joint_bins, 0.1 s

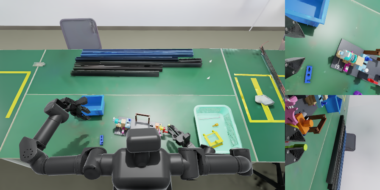R joints -13 -85 81 -118 -38 -41 -24, 337 -205 164, 79 57 -23, 58 -81 0, 13. L joints 32 87 32 -109 25 27 -73, 390 401 235, 10 -41 -91, -97 -25 1, 44. Camera -161 -12 1384, 54 1 -84, 1 -100 -1

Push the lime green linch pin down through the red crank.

129 135 128 136 135 121 125 0 128 128 128 128 128 128 128 106
